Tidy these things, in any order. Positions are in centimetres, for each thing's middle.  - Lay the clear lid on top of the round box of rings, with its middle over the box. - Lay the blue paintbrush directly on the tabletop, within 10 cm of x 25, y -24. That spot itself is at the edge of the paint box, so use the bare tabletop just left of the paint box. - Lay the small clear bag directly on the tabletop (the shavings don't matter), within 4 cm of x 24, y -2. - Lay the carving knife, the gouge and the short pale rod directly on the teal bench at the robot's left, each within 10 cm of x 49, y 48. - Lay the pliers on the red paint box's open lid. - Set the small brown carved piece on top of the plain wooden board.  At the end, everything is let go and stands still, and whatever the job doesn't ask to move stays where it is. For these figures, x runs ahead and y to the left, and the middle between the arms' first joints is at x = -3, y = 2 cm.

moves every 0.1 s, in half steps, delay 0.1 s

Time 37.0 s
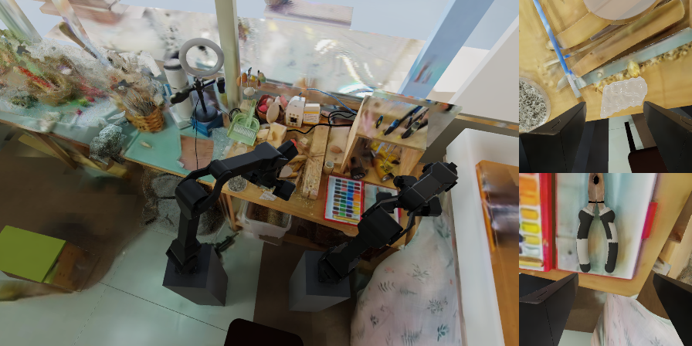C559 R616721342497600500600503494069 L508727369499600507586504449053

L489494511496480500495
L489496511496482500500
L491494513496482498500
L491494511496484498500
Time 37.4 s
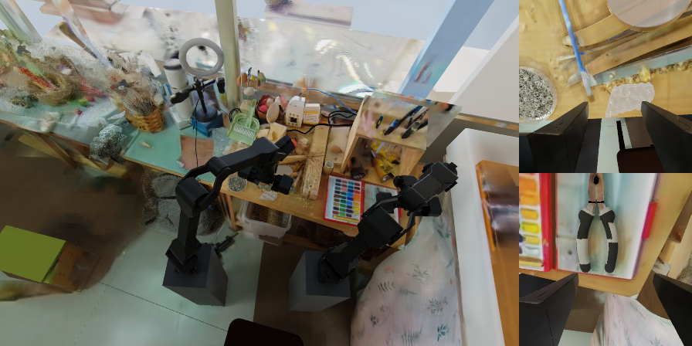C559 R616721342497600500600503494069 L506726371499600504592503460048

L491494511496484500500
L493496509496488500500
L493496509498488500492
L494496506498488498492
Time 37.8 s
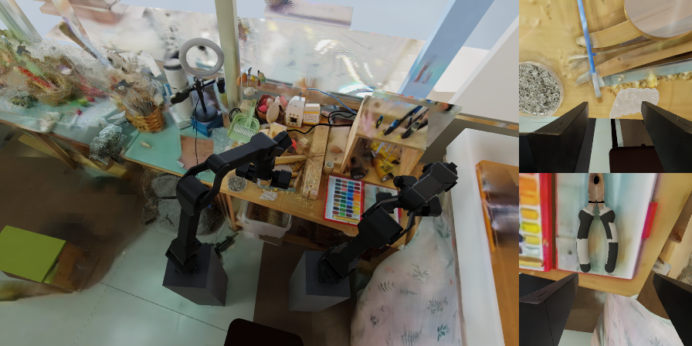C559 R616721342497600500600503494069 L505725373499600502595502469044

L494496506498490498500
L492498507498490500500
L494496506498490500500
L494498504496490500500
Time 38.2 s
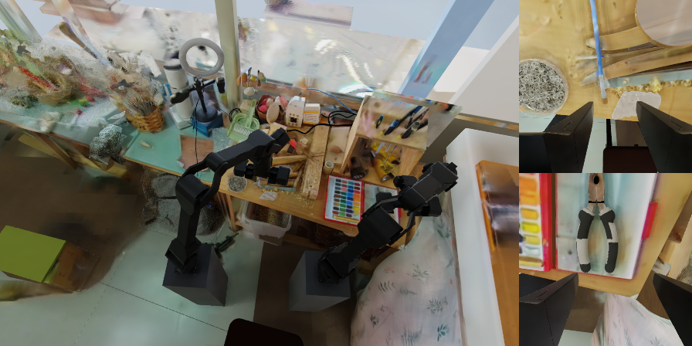C559 R616721342497600500600503494069 L503724374499600500597501476039

L496496506498492500500
L496496506498492500500
L494498506498490500500
L494498506498490498500
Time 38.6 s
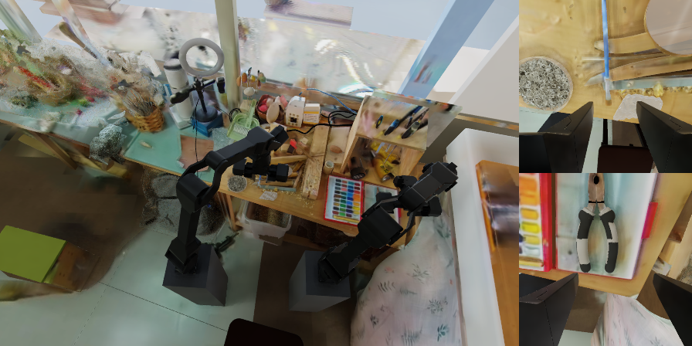C559 R616721342497600500600503494069 L502723375499600499598501482039

L494496506498490498500
L494498506498490500500
L496498504498494500500
hold
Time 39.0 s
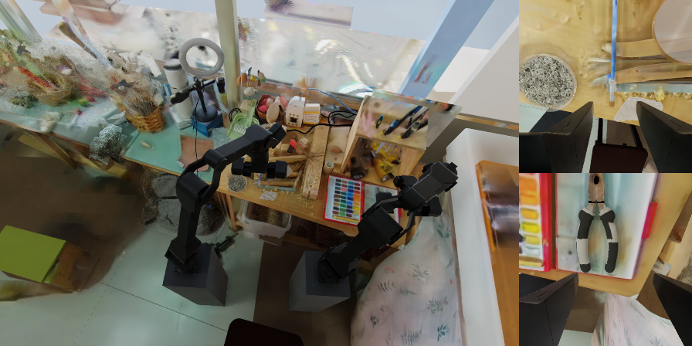C559 R616721342497600500600503494069 L501723376499600497599500489039

hold
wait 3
L500510500500502500492
L500520500502502500492
L500526500500502500493
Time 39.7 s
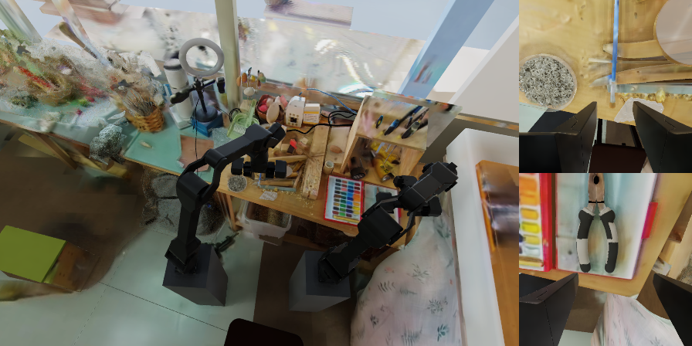C559 R616721342497600500600503494069 L501724377500600497599500489032

L500526500500502500495
L502524500
L500524500
L500524500
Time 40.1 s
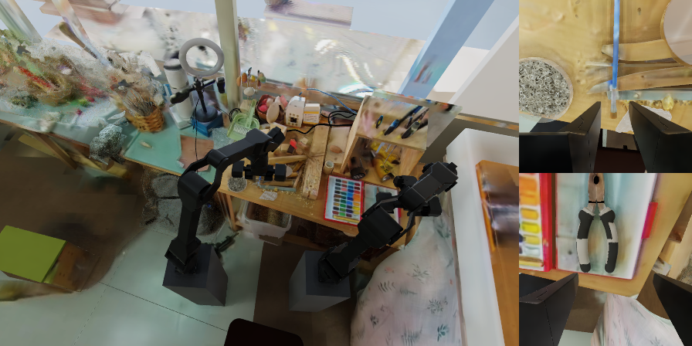C559 R616721342497600500600503494069 L501729377500600497599500488025

L500522500
L500518500
L500514500
L500506498
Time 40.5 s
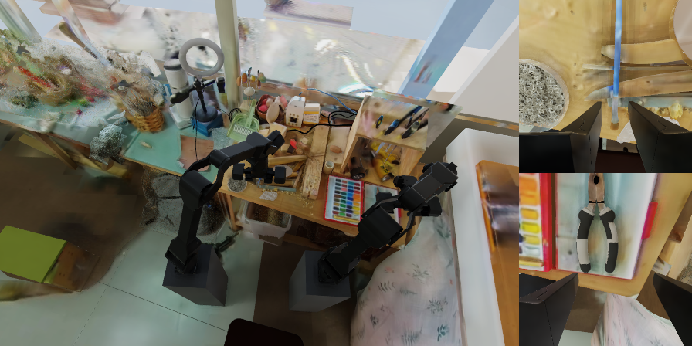C559 R616721342497600500600503494069 L501733377500600497599500488024

hold
L500500500500502500476
L500500500500502500476
L500500500500500498491
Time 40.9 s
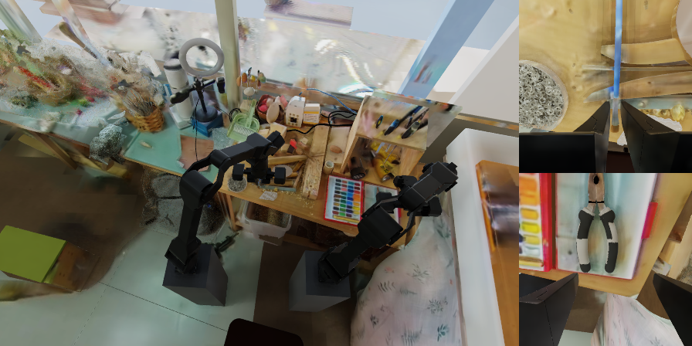C559 R616721342497600500600503494069 L501733377500600497599500487007

hold
hold
hold
L500488500
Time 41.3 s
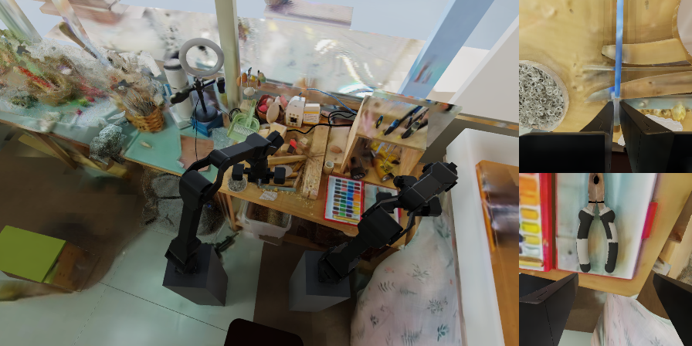C559 R616721342497600500600503494069 L501733377500600497599499487004

L502476500
L500474500
L502476498
L504474496
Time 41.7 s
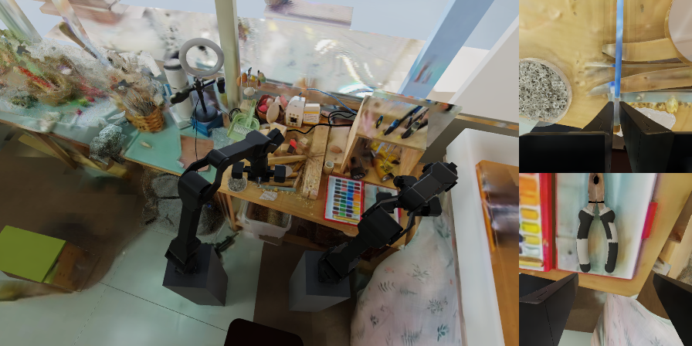C559 R616721342497600500600503494069 L501730376500600497599500487004

L506470494
L506474496
L506476496
L506474494
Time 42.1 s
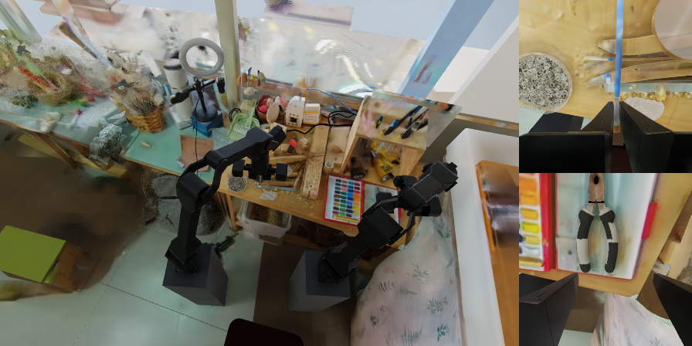C559 R616721342497600500600503494069 L502725375500600497599500487004

L505472492
L506478494
L504490498
hold
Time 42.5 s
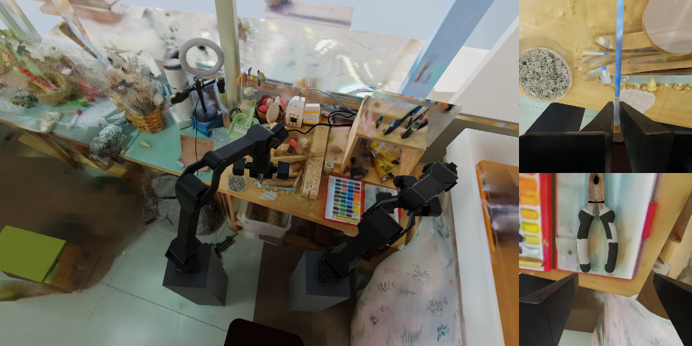C559 R616721342497600500600503494069 L503720374500600497599500487004

hold
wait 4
L512500499
L546500497504504502497
L590500491506508502497
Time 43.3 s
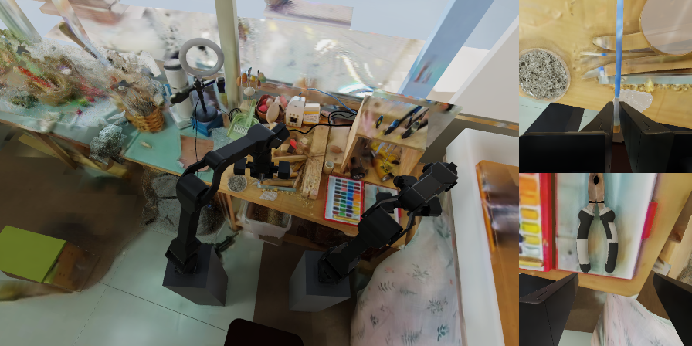C559 R616721342497600500600503494069 L505720374500600497599499487004

L627502478508510499497
L645508461510510499497
L654512440510510499497
L649516424510510497497
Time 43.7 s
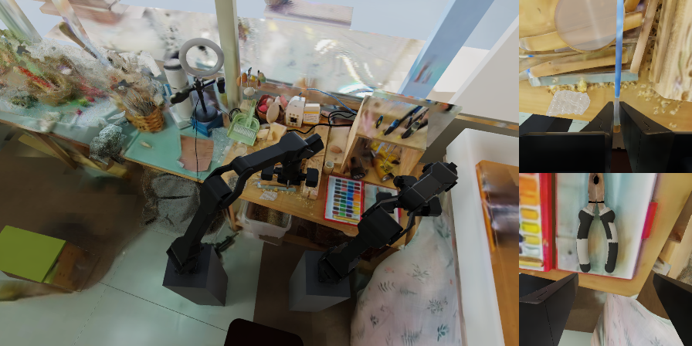C559 R616721342497600500600503494069 L531722368500600503598501480004

L628518418508510495497
L597518426508508495497
L558510451504504498497
L523504482
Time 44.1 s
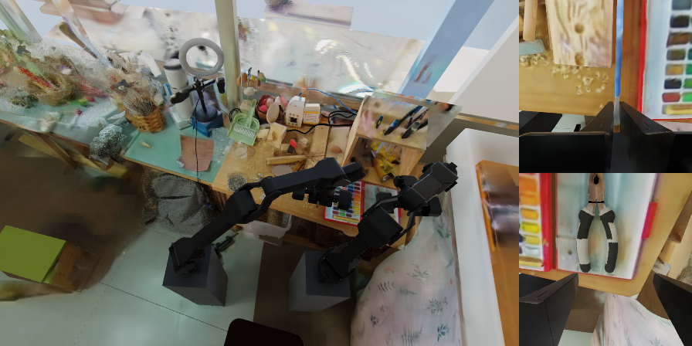C559 R616721342497600500600503494069 L554725352503600508596500474004

L504500498
hold
hold
hold
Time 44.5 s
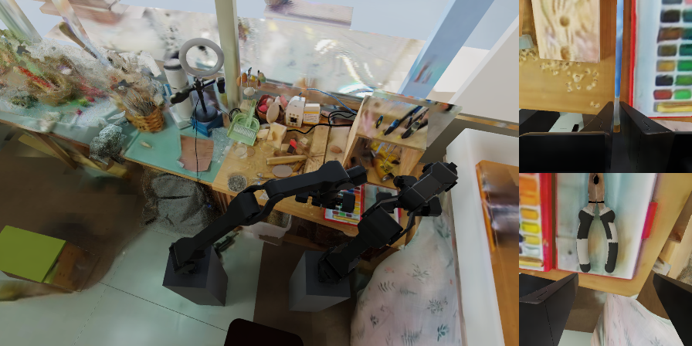C559 R616721342497600500600503494069 L555726352502600508597500474004

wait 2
L500510500
L500520500
L500524500
L500526500
L500524500
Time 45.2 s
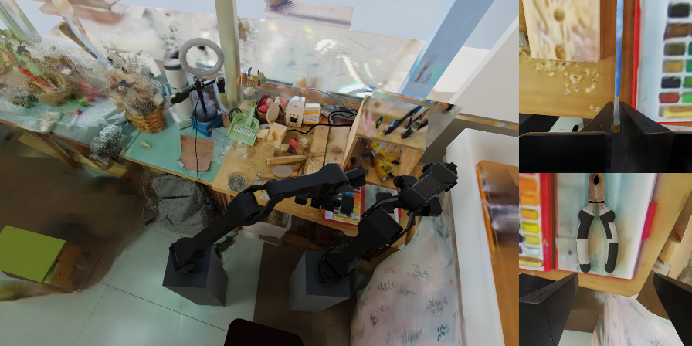C559 R616721342497600500600503494069 L555730351502600508597500474004

L500524500
L500526500
L500524500
L500520500
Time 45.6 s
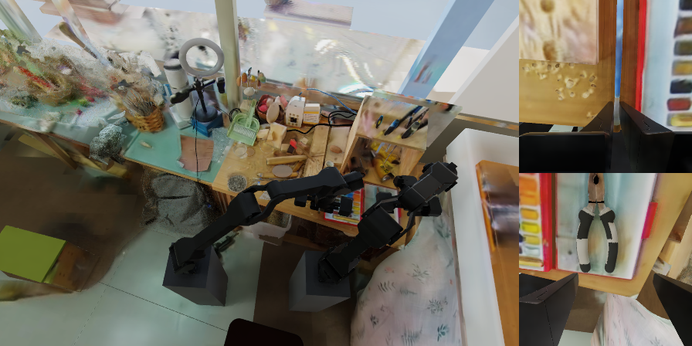C559 R616721342497600500600503494069 L555734351502600508597500474004

L500516500
L500506500
hold
L500502500500500500514
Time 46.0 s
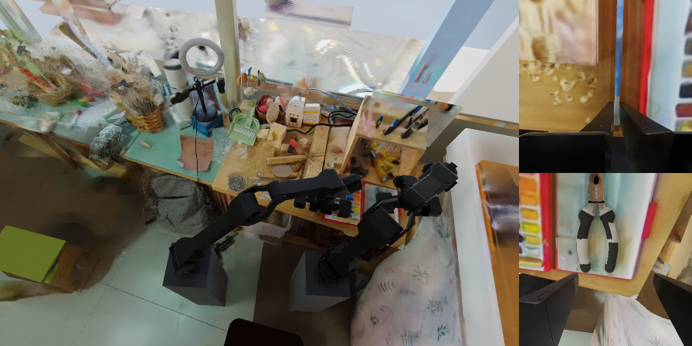C559 R616721342497600500600503494069 L555737351502600508597500474004

L500500500500500500514
L500498500500500500513
hold
hold
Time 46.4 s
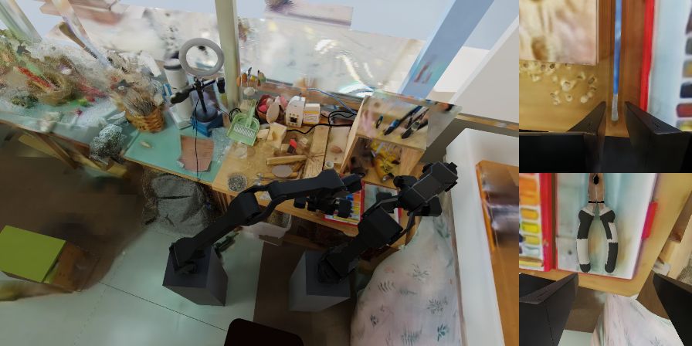C559 R616721342497600500600503494069 L555737351502600508597500474017

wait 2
L500490500
L500478500
L500472500
L496470502502500500515
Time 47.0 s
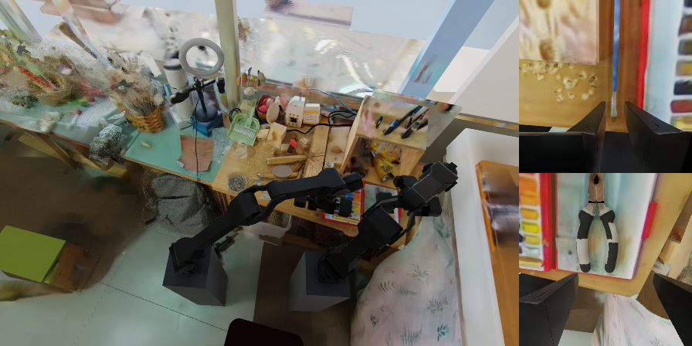C559 R616721342497600500600503494069 L555734351502600508597500474017

L492472503500500500515
L490472505500500500505
L494482502
L490484505500500500530
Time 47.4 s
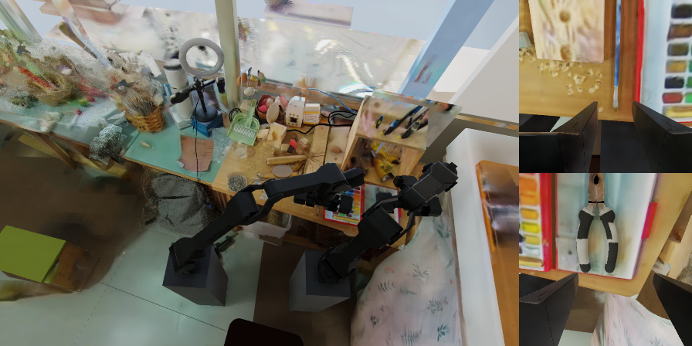C559 R616721342497600500600503494069 L554728352503600509597500474031

L485482509500500500529
L483482509500500500515
L483482509500500500523
L481482508500500500526
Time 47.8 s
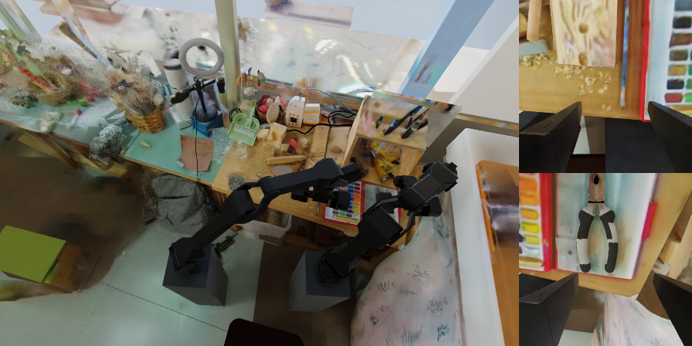C559 R616721342497600500600503494069 L551725354503600509597500474067

L482484505500500500513
L490492505
hold
hold
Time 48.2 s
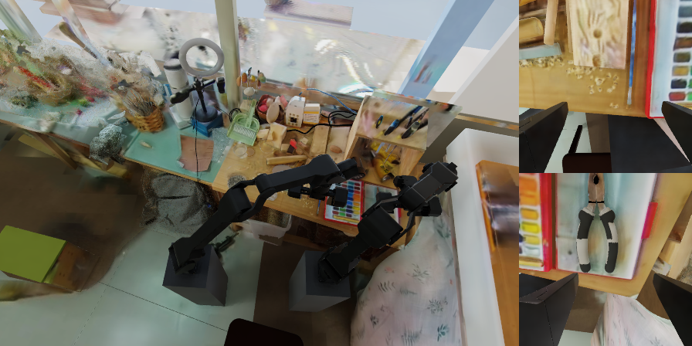C559 R616721342497600500600503494069 L549722355503600509597499474087

hold
L495502510498500500500
L479504540494502500500
L458506579490504499500
L436508609486506497500
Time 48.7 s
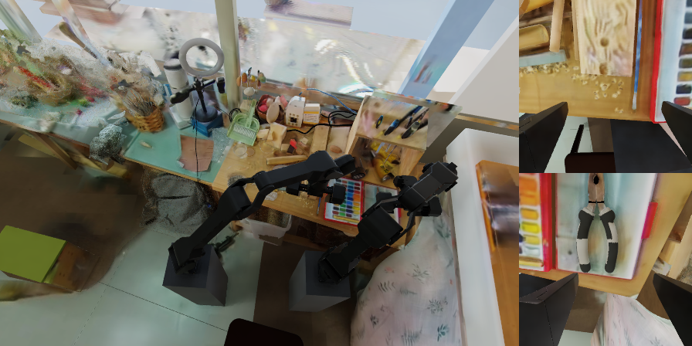C559 R616721342497600500600503494069 L546723360503600506596498473087

L421506620485504493500
L413506617485504489500
L414504603489506487500
L424502582493504488500
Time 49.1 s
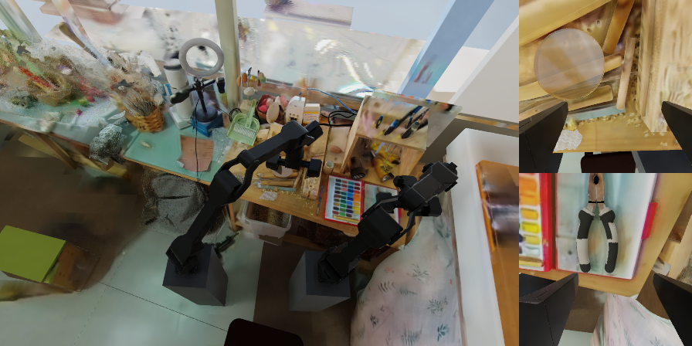C559 R616721342497600500600503494069 L530724384509600496595490471087

L451502548495504492500
L481500517
hold
hold
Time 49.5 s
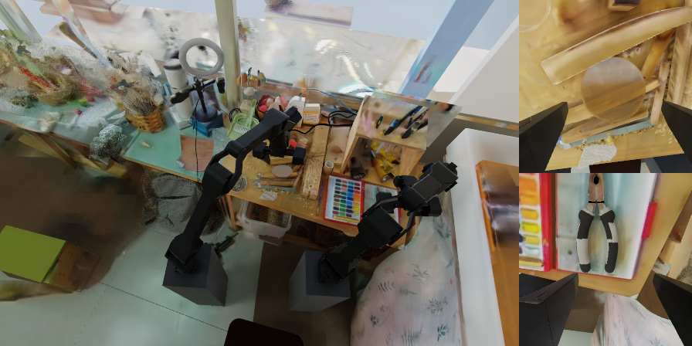C559 R616721342497600500600503494069 L522724392514599493594485469087

hold
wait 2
L502510502
L504518502
L504524502
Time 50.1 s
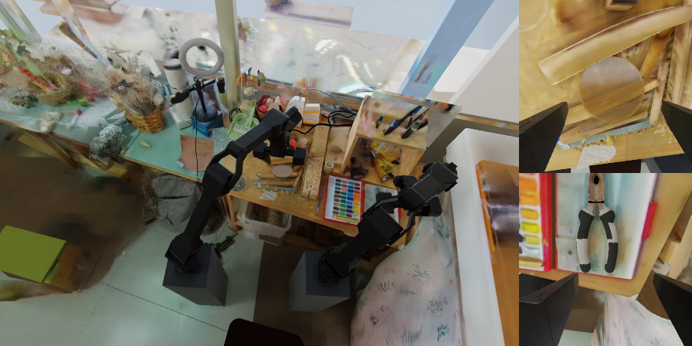C559 R616721342497600500600503494069 L522725392514599493594485469087

L506524502
L504526500
L504526500
L502522500
